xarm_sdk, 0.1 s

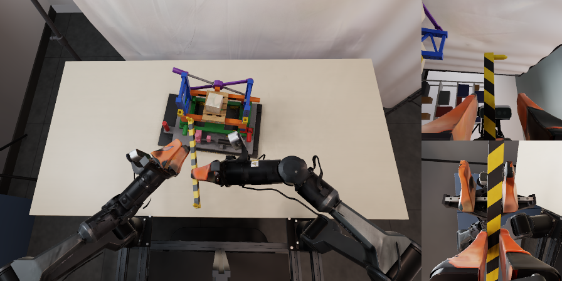R 133 49 360, 2 96 -27, 2 -27 -96, 14. L 200 97 358, 68 -69 24, -5 29 96, 42. Camera 2 -3 980, 33 3 -94, 2 -100 -3
right.set_servo_cartesian([133.0, 49.0, 360.3, -105.6, -1.6, -0.6])
right.set_gripper_position(116)
left.set_servo_cartesian([200.1, 96.8, 358.1, 76.0, 9.4, 42.3])
left.set_gripper_position(360)

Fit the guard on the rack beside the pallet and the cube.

right.set_servo_cartesian([134.1, 50.0, 361.3, -105.4, -2.0, -0.7])
right.set_gripper_position(0)
left.set_servo_cartesian([201.9, 95.7, 354.3, 76.6, 8.8, 42.7])
left.set_gripper_position(357)
